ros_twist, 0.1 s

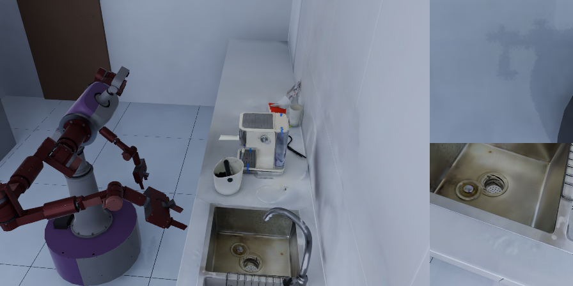R 673 -569 201, 75 18 -64, 28 -96 7, 92. L 239 405 -471, 14 1 -99, -2 -100 -1, 92. Base. Camera 873 -1619 1286, -5 82 -56, 100 6 0

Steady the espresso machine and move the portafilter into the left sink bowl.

right_twist: {linear: {x: -0.001, y: 0.440, z: 0.177}, angular: {x: 0.10, y: 0.02, z: 0.71}}
right_gripper: {position: 0.092}
left_twist: {linear: {x: 0.000, y: 0.000, z: 0.000}, angular: {x: 0.00, y: 0.00, z: 0.00}}
left_gripper: {position: 0.092}
cmd_vel: {linear: {x: 0.000, y: 0.000}, angular: {z: 0.00}}
